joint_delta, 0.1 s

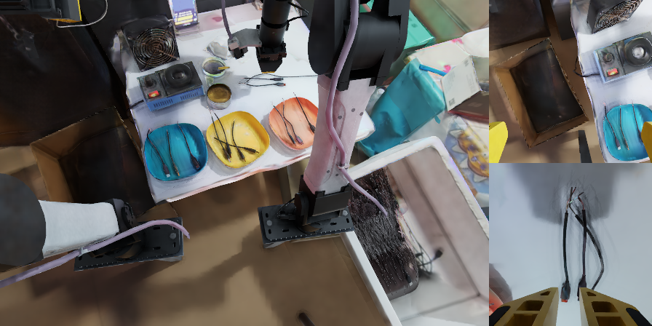R joints 5 119 96 -67 1 -84, 396 -156 69, 0 0 -100, 100 -1 0, 14. L joints 13 77 97 -83 6 12, 278 236 307, 48 0 -88, 0 -100 -1, 94. Camera -80 4 552, 39 -12 -91, -14 -99 7

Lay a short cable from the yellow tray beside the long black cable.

R511462505461497639506
